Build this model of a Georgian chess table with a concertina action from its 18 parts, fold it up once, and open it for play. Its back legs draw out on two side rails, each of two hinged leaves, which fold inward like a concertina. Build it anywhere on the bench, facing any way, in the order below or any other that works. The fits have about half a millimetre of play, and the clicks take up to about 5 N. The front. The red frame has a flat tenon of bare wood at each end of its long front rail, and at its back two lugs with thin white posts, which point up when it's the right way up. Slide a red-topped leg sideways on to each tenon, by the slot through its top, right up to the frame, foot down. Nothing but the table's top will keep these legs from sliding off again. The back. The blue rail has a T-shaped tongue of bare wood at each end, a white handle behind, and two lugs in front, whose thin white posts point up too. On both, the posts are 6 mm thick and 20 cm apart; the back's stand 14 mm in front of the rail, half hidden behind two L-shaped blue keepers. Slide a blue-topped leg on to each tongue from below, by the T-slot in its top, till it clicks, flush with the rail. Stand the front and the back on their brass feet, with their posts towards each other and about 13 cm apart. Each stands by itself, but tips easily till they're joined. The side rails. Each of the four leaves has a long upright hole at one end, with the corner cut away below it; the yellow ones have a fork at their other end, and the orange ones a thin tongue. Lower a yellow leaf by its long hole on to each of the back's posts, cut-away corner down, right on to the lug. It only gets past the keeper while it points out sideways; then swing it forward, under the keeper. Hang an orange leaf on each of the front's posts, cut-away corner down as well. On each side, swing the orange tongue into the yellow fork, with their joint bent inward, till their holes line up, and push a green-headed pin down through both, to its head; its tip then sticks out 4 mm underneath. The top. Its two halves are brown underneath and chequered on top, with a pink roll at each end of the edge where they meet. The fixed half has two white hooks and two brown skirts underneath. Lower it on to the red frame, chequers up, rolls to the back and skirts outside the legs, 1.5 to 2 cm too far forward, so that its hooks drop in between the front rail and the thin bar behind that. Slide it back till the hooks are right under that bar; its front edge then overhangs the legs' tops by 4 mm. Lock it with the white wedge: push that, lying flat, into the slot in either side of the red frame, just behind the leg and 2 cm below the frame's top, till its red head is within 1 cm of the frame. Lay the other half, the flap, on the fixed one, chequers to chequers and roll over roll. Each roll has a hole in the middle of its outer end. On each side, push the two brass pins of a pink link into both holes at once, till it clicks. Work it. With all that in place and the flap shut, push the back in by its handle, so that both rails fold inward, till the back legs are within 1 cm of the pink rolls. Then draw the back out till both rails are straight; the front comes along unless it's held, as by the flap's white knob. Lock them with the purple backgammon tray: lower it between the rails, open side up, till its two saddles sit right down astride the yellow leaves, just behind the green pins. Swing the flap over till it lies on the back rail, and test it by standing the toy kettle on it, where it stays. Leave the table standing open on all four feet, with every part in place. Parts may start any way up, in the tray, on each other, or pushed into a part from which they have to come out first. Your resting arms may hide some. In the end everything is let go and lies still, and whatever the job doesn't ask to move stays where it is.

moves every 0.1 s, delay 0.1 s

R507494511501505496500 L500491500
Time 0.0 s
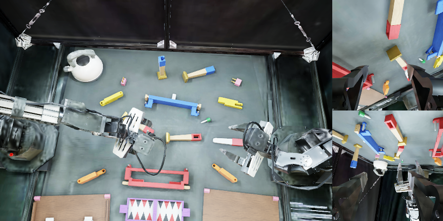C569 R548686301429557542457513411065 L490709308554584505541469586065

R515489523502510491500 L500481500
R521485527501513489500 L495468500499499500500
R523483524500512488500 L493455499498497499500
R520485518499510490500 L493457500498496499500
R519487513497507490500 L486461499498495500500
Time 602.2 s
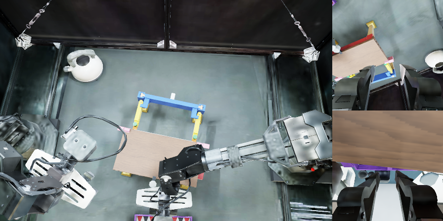C569 R502709246495586450600503495023 L453659275513592536417490556041

R501505497
R500503498
hold
hold
hold
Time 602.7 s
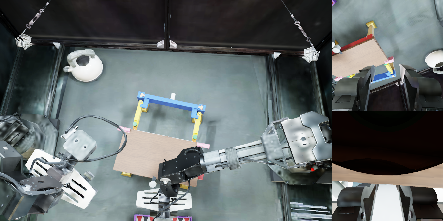C569 R503711245497586450600501495023 L453659275513592536417490556041

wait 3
R501509494500500499500
R501519488
R501516490
R501516490
R501517492
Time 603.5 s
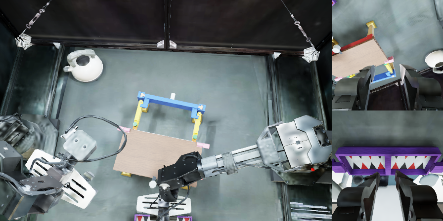C569 R502715241497586450600501495023 L453659275513592536417490556041

R501519492
R502515493
R502512495
R502510496
R502510497
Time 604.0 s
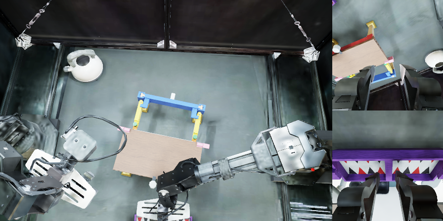C569 R502721238497586449600501495023 L453659275513592536417490556041

R503508498
R502507498
R502507498
R503508496
R502506497
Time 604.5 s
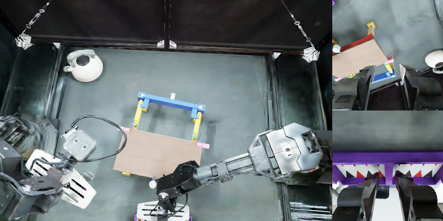C569 R502724237497586449600501495023 L453659275513592536417490556041

R502504500
R502502500
R502501501501499500477
R501501502501500500477
R501501502501499500489
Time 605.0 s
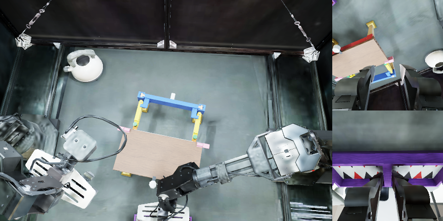C569 R502725236497586449600501495012 L453659275513592536417490556041

R501501502501499500489
R501501501501500500488
hold
hold
R502501501
R501501501
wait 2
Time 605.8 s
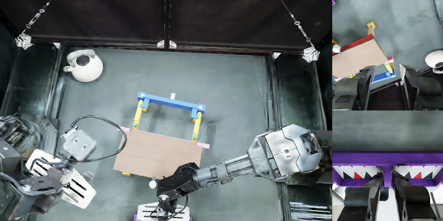C569 R502725236497587450600501495012 L453659275513592536417490556041

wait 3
R500491500
R501481500
R498463503498500502490
R494446505497500505490
R490433511496502509490
R486427518496502512490
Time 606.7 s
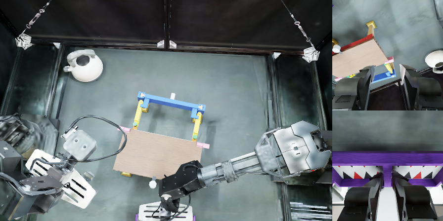C569 R504716237497587451600501497012 L453659275513592536417490556041

R487425523496503513490
R491426524496503513490
R496427524496503514490
R500428525497502514490
R501438534498502511490
